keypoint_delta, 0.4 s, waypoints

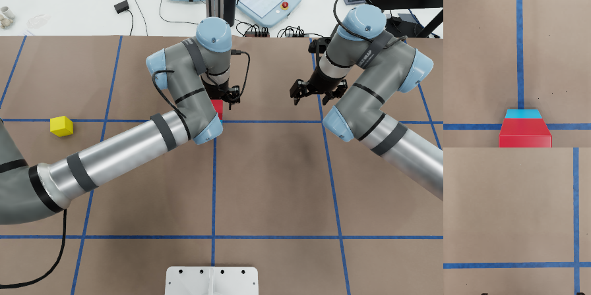R 285 670 406, 0 100 0, 100 0 -1, 88. L -13 705 408, 0 100 0, 100 0 0, 88. Camera 800, 1 94 35, 100 -1 0

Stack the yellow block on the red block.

R500500500505500500496500500 L399430492495500505504500497
